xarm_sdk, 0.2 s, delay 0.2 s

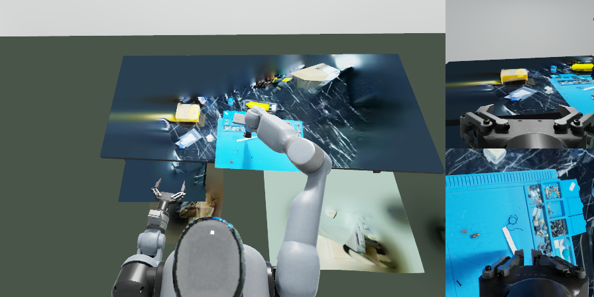R 708 -135 53, 32 7 -94, 93 -22 30, 13. L 424 207 130, 95 -15 -26, -16 -99 -2, 103. Camera -26 -32 1286, 46 1 -89, 0 -100 -1
right.set_servo_cartesian([707.8, -135.1, 53.1, 162.4, -7.7, 79.0])
right.set_gripper_position(107)
left.set_servo_cartesian([424.1, 206.6, 129.6, -176.2, -74.9, -12.8])
left.set_gripper_position(850)

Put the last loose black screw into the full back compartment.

right.set_servo_cartesian([653.1, -146.8, 48.7, 167.9, 0.1, 93.3])
right.set_gripper_position(116)
